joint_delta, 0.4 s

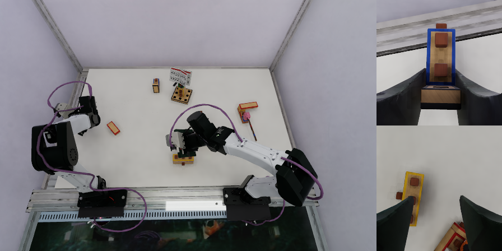R joints 47 75 47 -20 -27 -49, 188 -22 126, 7 75 -66, 94 17 29, 59. L joints 9 96 47 -9 -54 -52, 323 479 59, 18 85 -50, 98 -21 -1, 31. Camera -154 -36 928, 48 -3 -88, -2 -100 2

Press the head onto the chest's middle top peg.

R387422301772295674499 L500500500500500500469
